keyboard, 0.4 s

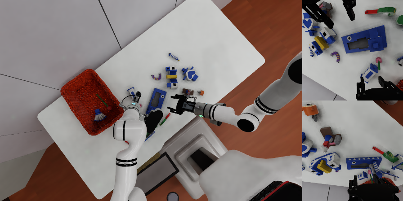R 99 715 55, -66 72 22, -32 0 -95, 49. L -78 731 79, -3 92 38, -49 32 -81, 44. Camera 825, 0 100 9, 100 0 0

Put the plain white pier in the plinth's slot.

L> a7 f16 w5 k1 e13 j10
